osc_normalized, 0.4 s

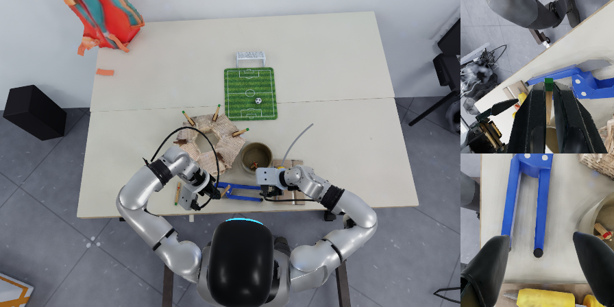R 243 -49 72, -3 61 -79, 100 8 2, 52. L 191 85 114, -29 -50 -82, 50 65 -57, 6. Camera 26 35 998, 32 2 -95, 6 -100 0

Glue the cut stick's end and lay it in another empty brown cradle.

[0.088, -0.263, 0.006, -0.196, -0.016, 0.051, -0.28, 0.000, 0.000, 0.000, 0.000, 0.000, 0.000, 1.00]
